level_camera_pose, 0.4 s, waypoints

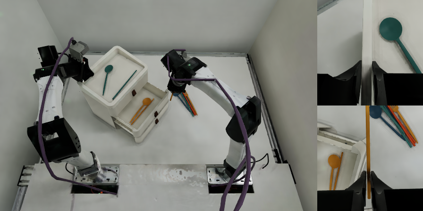R 85 753 521, 1 87 49, 95 15 -29, 4. L -294 697 575, 49 51 71, 83 -2 -56, 16. Camera 964, 2 87 50, 100 -2 0
R521688380501587549595515471004 L427674394549551571583498444016

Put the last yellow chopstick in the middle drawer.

R486694361497589546577532444000 L427674394549551571583499444000
